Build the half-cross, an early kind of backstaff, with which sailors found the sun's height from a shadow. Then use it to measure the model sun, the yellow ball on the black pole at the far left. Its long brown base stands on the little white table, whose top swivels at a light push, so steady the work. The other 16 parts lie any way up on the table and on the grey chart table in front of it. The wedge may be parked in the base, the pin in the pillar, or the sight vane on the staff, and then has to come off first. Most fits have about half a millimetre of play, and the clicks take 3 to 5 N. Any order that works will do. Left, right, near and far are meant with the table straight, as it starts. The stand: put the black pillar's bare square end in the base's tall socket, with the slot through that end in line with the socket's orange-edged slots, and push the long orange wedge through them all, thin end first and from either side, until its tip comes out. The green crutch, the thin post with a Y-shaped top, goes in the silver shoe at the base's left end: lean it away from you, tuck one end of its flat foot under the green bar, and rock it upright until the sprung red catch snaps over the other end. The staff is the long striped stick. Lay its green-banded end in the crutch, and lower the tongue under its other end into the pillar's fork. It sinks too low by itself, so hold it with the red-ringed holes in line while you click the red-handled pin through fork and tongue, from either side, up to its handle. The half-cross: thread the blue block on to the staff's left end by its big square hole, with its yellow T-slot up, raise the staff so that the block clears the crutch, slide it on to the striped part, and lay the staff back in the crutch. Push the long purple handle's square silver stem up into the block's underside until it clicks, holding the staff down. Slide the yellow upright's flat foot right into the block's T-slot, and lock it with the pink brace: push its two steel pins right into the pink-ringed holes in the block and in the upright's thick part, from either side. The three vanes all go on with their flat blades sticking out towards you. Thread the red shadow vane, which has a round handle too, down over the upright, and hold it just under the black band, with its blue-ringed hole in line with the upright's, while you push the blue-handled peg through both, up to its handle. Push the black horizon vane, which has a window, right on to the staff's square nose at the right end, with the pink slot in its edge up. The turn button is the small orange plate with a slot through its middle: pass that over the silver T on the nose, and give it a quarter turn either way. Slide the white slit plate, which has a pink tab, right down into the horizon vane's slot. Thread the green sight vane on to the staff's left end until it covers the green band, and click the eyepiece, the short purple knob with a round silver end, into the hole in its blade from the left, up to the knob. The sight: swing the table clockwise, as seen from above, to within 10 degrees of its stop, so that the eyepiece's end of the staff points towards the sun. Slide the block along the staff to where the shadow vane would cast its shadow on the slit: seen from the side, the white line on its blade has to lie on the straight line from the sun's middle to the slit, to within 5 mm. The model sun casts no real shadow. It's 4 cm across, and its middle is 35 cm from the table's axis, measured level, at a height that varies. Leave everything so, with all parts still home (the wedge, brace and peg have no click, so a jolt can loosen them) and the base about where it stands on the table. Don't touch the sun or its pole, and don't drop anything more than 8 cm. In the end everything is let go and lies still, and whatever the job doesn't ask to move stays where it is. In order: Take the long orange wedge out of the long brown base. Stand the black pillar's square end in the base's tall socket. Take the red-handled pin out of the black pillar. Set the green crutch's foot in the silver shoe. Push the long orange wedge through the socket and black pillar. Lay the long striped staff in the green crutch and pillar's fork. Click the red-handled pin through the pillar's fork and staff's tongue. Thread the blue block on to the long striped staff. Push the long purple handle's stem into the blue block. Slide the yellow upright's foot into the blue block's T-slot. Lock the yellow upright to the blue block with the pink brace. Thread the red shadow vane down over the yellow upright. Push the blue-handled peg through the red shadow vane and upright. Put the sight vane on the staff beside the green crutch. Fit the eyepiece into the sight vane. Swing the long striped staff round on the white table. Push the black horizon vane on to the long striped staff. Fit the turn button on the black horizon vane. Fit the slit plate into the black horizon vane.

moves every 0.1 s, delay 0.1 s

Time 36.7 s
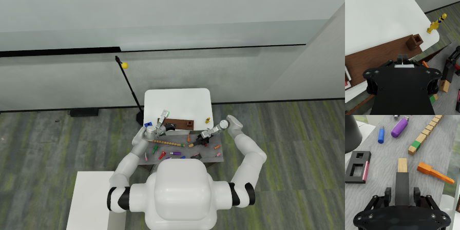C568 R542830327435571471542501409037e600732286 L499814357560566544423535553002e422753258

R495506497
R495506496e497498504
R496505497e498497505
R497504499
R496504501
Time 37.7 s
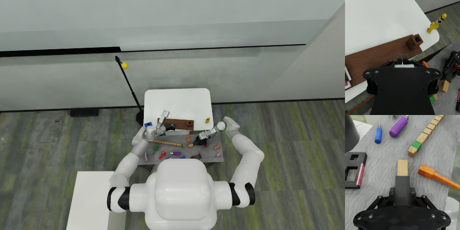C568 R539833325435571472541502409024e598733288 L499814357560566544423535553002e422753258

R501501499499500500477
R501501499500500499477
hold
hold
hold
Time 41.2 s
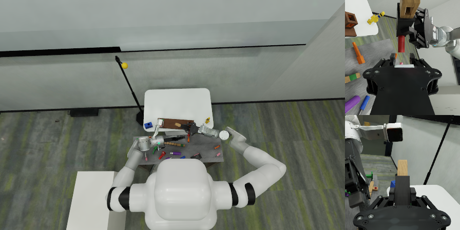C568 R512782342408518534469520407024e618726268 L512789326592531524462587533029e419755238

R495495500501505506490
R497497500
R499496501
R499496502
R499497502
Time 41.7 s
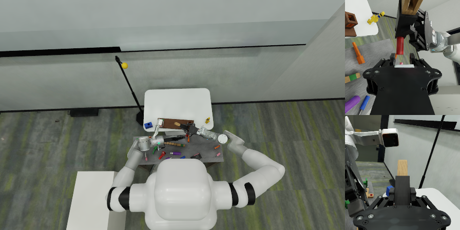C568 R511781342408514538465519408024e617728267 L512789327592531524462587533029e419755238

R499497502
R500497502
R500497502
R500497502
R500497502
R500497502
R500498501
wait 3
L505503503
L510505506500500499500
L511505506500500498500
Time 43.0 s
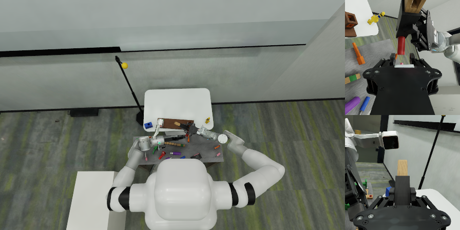C568 R511780342409513538464519409024e617728267 L514789328592530524463587533029e420755239

L506504504
L505504503
L507503502
L508502502
L505502502
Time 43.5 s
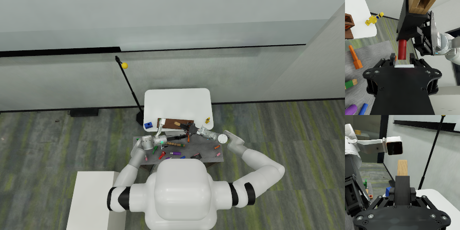C568 R511780342409513538464519409024e617728267 L518791329593529524464587533029e423756241

L505502502
L506503502
L504502501
L501501501500500500471
L500501501500500500471
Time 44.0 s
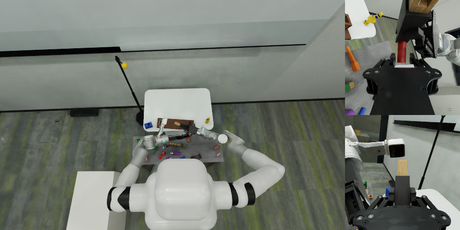C568 R511780342409513538464519409024e617728267 L520792330593529524464587533018e424757242

L500500500500500500483
L500500500500500500485
L500500500500500500485
L500500500500500500485
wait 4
L499501498
L498501496
L497502494
L497502493
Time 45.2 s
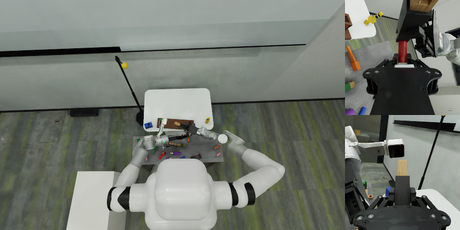C568 R511780342409513538464519409024e617728267 L519792329593529524464587533016e424757241

L496502492
L496502492
L496502492
L496502492
L496502491
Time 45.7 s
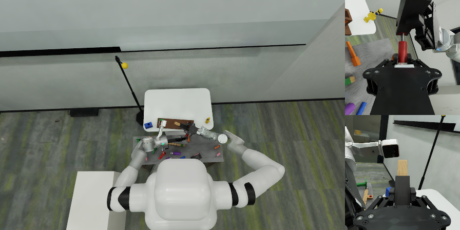C568 R511780342409513538464519409024e617728267 L518793325593529524464587533017e422756239

L496502491
L496502492
L496502492
L497502495
L497501496
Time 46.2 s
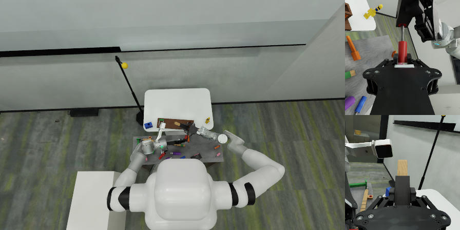C568 R511780342408513538464519409024e617728267 L517794322593529524464587533017e420756236

L497501495
L496501494
L497501495
L498501498
hold
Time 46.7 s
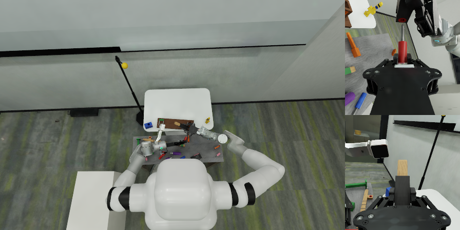C568 R511780342408513538464519409024e618728267 L516794320593529524464587533017e419755235

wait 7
R511493508 L501495499499505506490
R521486516 L503491498499511511490
R529482523 L506488502502511511490
R529482522 L508495502503509510490
R527485520 L508500499502508509490
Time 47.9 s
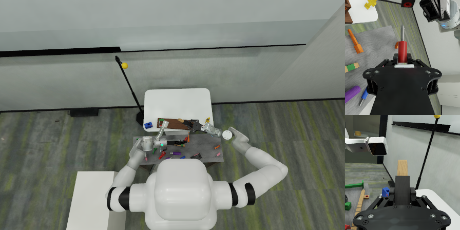C568 R520775348408513538465518408024e619724267 L517793319589544511455581538017e418755242

R527484520 L509503499503509510490
R528483521 L509506499504510512490e497495529
R522486517 L508505499503507509490e494494525
R520489515 L507510499504508510490
R519489514 L509516497505509513490
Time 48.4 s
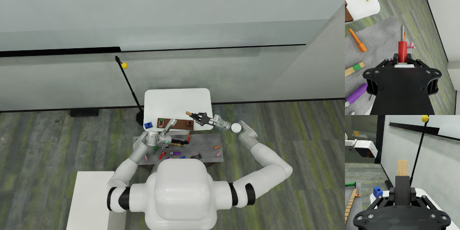C568 R531768356408513538465518408024e621721268 L520796318581559502448570548017e419753253

R514491511 L511517498507510515490
R506496505 L511518498508510514490e506494528
L511520498508509514490e505492528
L509522498509509515490
L509522497509509514490
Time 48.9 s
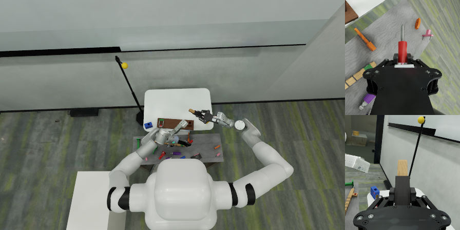C568 R535766359409513538464519409024e622720269 L524807318563578500441547565017e423751264

L508522498510509514490
L507524498510508514490
L507523498510508513490e513494518
L505524498511507513490e512494517
L503523501512507514490
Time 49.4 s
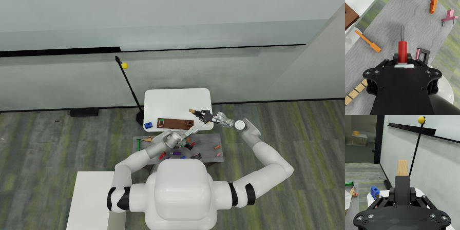C568 R535766359409513538464519409024e622720269 L527818318543590509442519579017e430750271

L503522498511507512490
L501519499510506510490
L500515499508504508490
L501512499504502504490e506496509
L501510499e502494510
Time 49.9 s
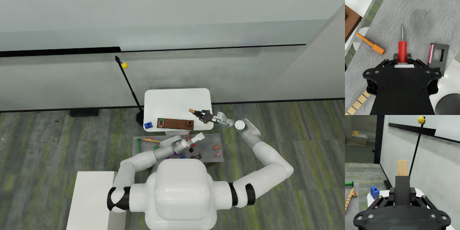C568 R535766359409513538464519409024e622720269 L529827316531593519447500585017e435750274

L497509502
L498508501
L499508500
L500508500
L501507499e503496507
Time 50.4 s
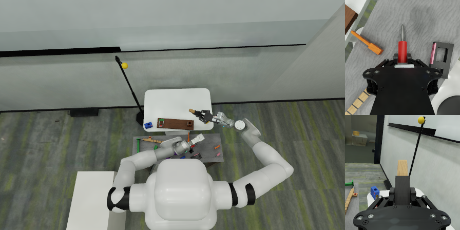C568 R535766359409513538464519409024e622720269 L528831317530593520447499585017e435749276

L501504499e502496507
L499501502
hold
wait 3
L500501502500501501490
L500502503
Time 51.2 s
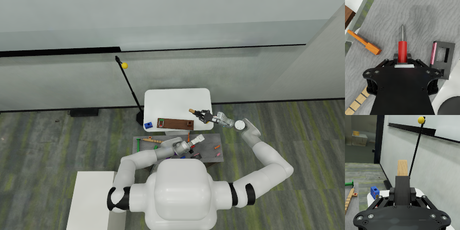C568 R535766359409513538464519409024e622720269 L528833317529594520448498585017e436748277

L500503502501501501490
L500504501
L500504500501501501490
L500504500e501496507
L501502499e501496506
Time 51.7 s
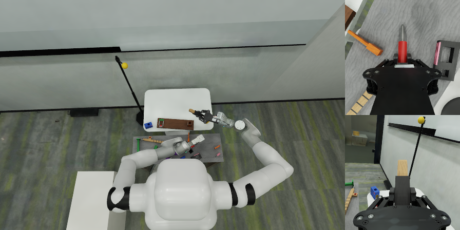C568 R535766359409513538464519409024e622720269 L528835317528594520449497586017e437747278

hold
hold
hold
L500501500500501500514
L500500500500501500514
L500500500500500500512
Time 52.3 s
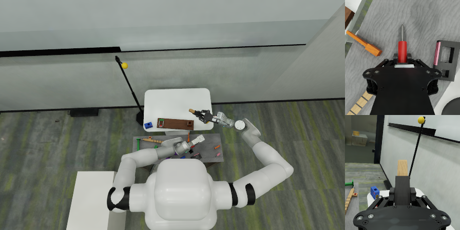C568 R535766359409513538464519409024e622719269 L528835317528594520450496586026e437746279

hold
hold
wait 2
R500494495502500492490 L497491498
R500489489504500484490 L494483497
R501484487507499482490 L495480497
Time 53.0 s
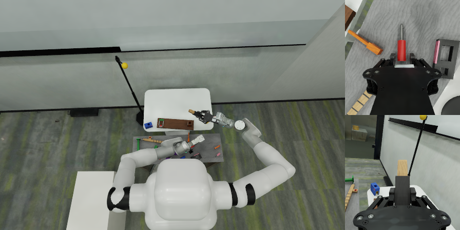C568 R535765357411522539467525409024e624716267 L526832317528594521449496586029e435746279

R501485488507499482490 L496482496
R500488489508500482490 L498489497
R499488490509499482490 L500496499
R499490491509499483490 Le500494508
R499490493510499484490 Le500493509
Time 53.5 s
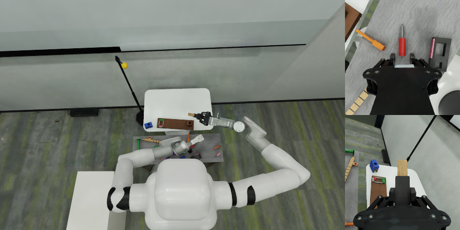C568 R535761352421544543480547414024e629705261 L526827315529594520449498586029e432746279

R499493493511498484490 L498500503
R498494494511497484490 L498501501
R498496494512497485490 L498501501
R497497495512497486490
R497501494512497486490 Le501494508
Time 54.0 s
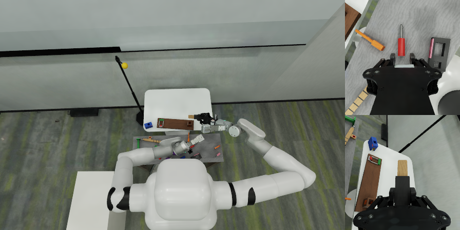C568 R535759349434556550500567425024e631700259 L526827316528594520449497586029e432744281

R497501495512496486490 Le501493509
R496502495512495487490 L498500502
R496503497513495487490
R496505497513494488490
R495505496513493488490
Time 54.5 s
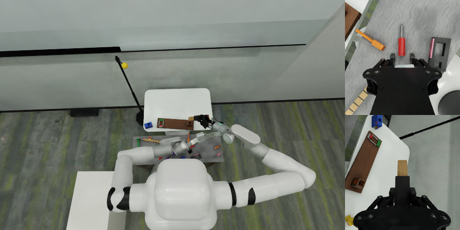C568 R535760348444558559524580445024e631700259 L525827316528594521449496586029e432742283

R496507497513493488490
R494508497512493489490 Le501495507
R495510498512492490490 Le502494508
R495510499513491490490 L499500502
R496512499512491490490
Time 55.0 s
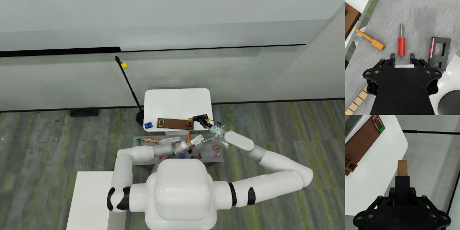C568 R534764349447553566547583471024e630702260 L525827316528594521449496586029e432741285

R496512499512491490490
R496513500512490491490
R496514500512490491490
R498514501512489491490
R497514501511489491490 Le502496505
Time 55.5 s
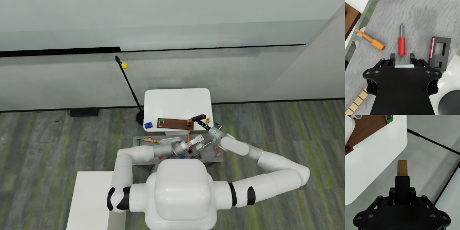C568 R532769350443547568564577501024e629705261 L525827316528594521449496586029e432741285

R498515503511489491490 Le502495506
R496514503511487492490
R497515504510487491490
R498514505511488491490
R497513505511487492490
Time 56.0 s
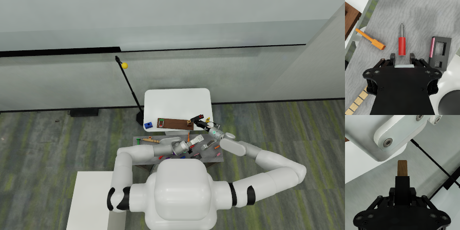C568 R531775352436543564572562531024e628708264 L525827316528594520449496586029e432740286

R497515505510486492490
R497515506509486492490
R497514507509486491490e494511508
R497514507509485491490e493511509
R497515507508485492490 Le502496504
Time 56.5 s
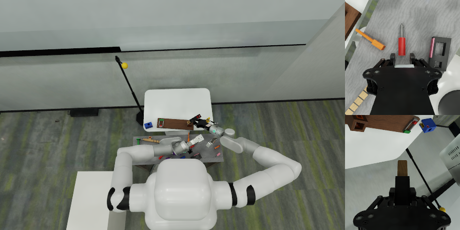C568 R530783355427544553569542559024e625711269 L525827316528594521449496586029e432740287

R498516507507485492490 Le502496505
R497514509508485492490
R497515509508485491490
R497515509507484491490
R497514509506484491490
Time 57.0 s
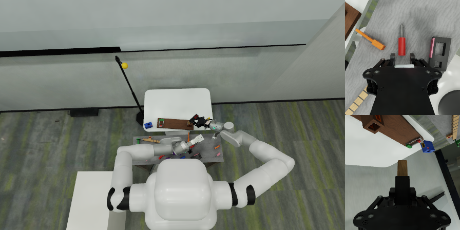C568 R530791357422550537554523581024e620715276 L525827316528594521449496586029e432739288

R497514510506484491490
R496515510505484491490
R496514511505484491490
R495514511505484490490
R496514511505484490490
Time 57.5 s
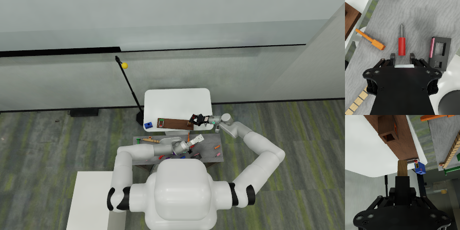C568 R530800362424561520531508595024e612716286 L525827316528594521449496586029e432739288

R495514510504484491490
R496513510503486491490
R496508507502490493490
R496506504501495497490
R498507501501497499490e490495510
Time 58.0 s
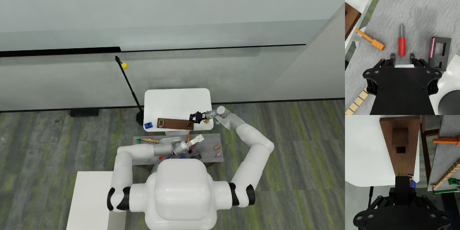C568 R529805365429570508512501599024e603717295 L525827316528594521449496586029e432739288

R499509499e491495509
R500508501500497498490
R498507501
R497507500500498499490 Le502497504
R498507498 Le502497504
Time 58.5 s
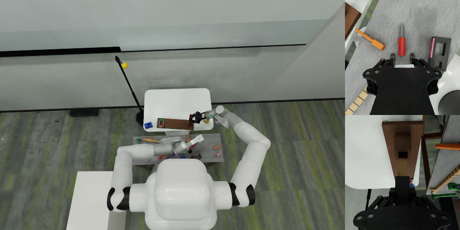C568 R529809366430572506509500600024e599716298 L525827316529594520449497586029e432738288

R498505497
R498503497e498497503
R499502497e498496503
hold
R498499500
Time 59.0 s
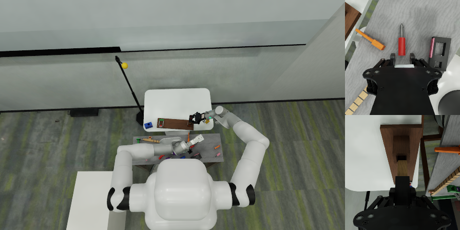C568 R529810365431572506509501600024e598716299 L525827316528594521449496586029e432738289

R498499500
R498499499
R498500499
R498500499
hold
R498500499
R498500499
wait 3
R501501499500499500490
R503502499500498501490
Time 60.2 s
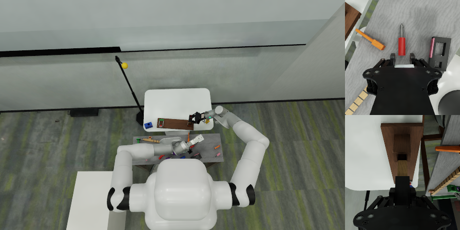C568 R528810365430572505508500600024e597716300 L525827316528594521449496586029e432738289

R503505500
R502507500
R499506499
R499505499
R500505499
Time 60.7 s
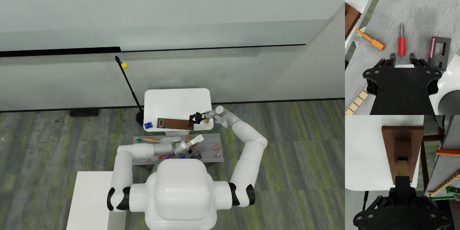C568 R529812366430571505507500600024e596717300 L525827316528594521449496586029e432738289

R500505498
R500505498
R499504499
R500506500
R499508499
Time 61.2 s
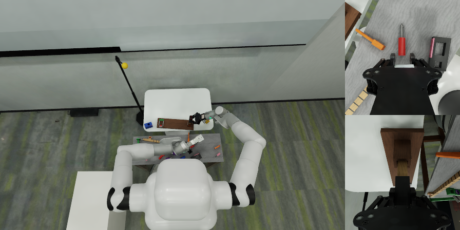C568 R529814366430571505507500600024e595718300 L525827316528594521449496586029e432738289

R500507499e496500503
R500507499e496500503
R500507499
R500507499
R500508499
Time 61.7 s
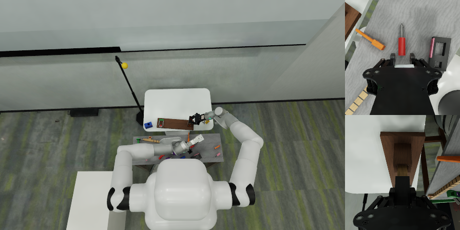C568 R529817366430571504507500600024e592719301 L525827316528594521449496586029e432738289

R500508499
R500507499
R500508499
R500508500
R500508499
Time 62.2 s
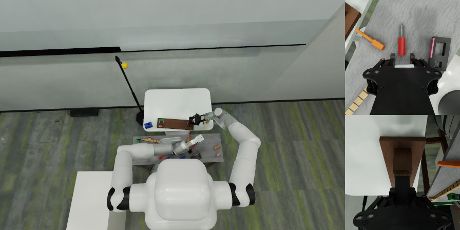C568 R529820366430571504506500600024e590722301 L525827316528594521449496586029e432738289

R501507499
R501504499
R500502499
hold
hold
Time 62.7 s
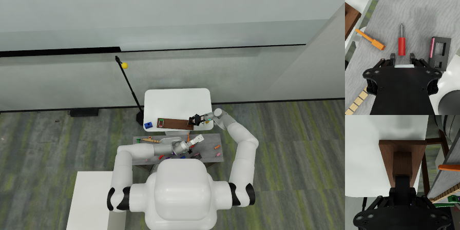C568 R529822366430571505507500600024e588723301 L525827316528594521449496586029e432738289

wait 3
R501502499
R501503499
R501503500
R501502500
R500500500
hold
hold
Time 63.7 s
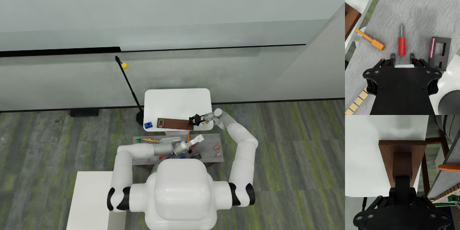C568 R529822365429571504507501600024e588723301 L525827316528594521449496586029e431737289

hold
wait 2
L495484506
L489468511
L485460520504500498500
L483462521506500495500
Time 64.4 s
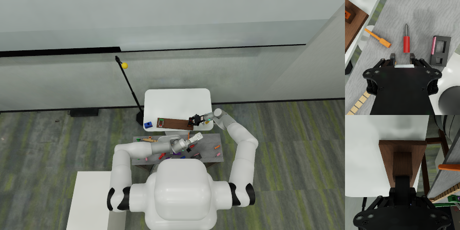C568 R528822365430571504507500600024e588723301 L521818320529593522449495586029e426734290

L488467524510501492500
L497469528514501489500
L496472525515503489500
L490474523515504491500
L483474521516505493500
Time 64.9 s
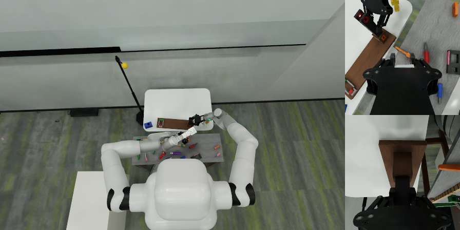C568 R529822365430571504507500600024e588723301 L516802334544579542450483585029e411727288

L480475518517506494500
L475478513517508497500
L473481510516509499500
L471484507516509501500
L469487505516510503500
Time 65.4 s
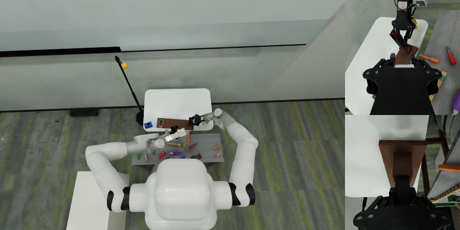C568 R529822365430571504507500600024e588723301 L504790342555560558461458582029e397717283

L469492500514511505500
L468495498513511507500
L469500495512511508500
L469502494512511509500e483488481
L469506492511511510500e485490482
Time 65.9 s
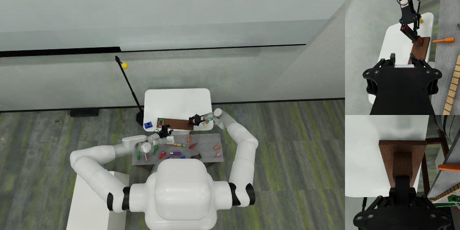C568 R529822365430571504507500600024e588723301 L489787342561552560484434574029e387708275

L470509491510510511500
L471512490508510513500
L471513491508511513500
L471515491508511514500
L469518490507510515500
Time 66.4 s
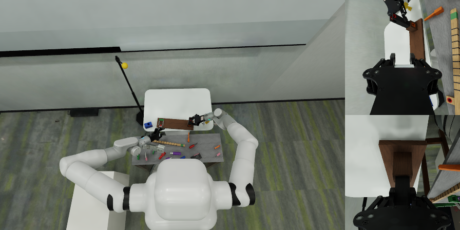C568 R529822366430571504507500600024e588723301 L474793337561556556515422561029e382703269

L471518490506509515500
L471519491506509516500
L472519491505509516500
L472519491505509516500
L472519491505508516500
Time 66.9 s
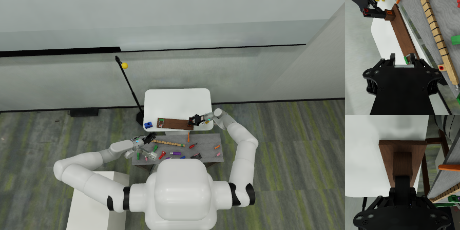C568 R529822366430571504507500600024e588723301 L461802332553566553547425547029e379700265

L472520491504508517500e497500492
L473520491503508517500
L475519492503507516500
L475518492503508517500
L475518493503508517500
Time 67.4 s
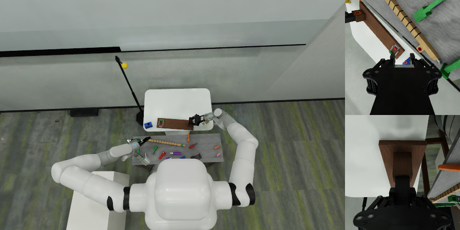C568 R529822366430571504507500600024e588723301 L447811328539577551574441532029e378700263

L476516494503507517500
L476516493503507518500e500505498
L478514494503507518500e500506497
L480513494502506516500
L490507496501504509500
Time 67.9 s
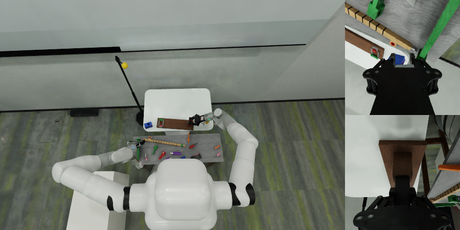C568 R529822366430571504507500600024e588723301 L435819326520583551592467519029e379701264

L491507495501503509500
L487507496502504512500
L490507495501504511500
L492506496501504510500e501507498
L494504498501504509500e500508497
